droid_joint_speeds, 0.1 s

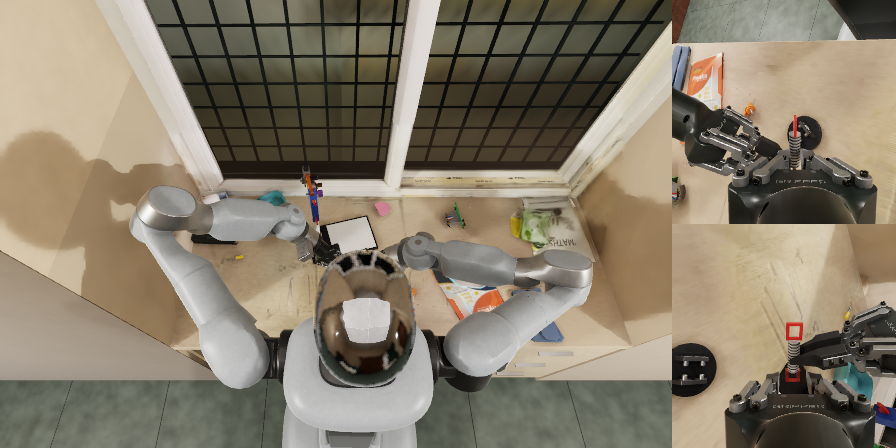R joints 3 36 -72 117 -19 1 -26, 379 7 136, 21 68 -70, 37 61 71, 32. L joints -43 -52 112 -108 -5 -23 19, 355 16 150, -13 -57 -81, -26 81 -53, 13. Camera -151 26 1309, 50 2 -86, 0 -100 -2

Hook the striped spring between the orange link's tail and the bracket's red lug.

[0.00, 0.00, 0.00, 0.00, 0.00, 0.00, 0.00, 0.73, 0.00, 0.00, 0.00, 0.00, 0.00, 0.00, 0.00, 1.00]
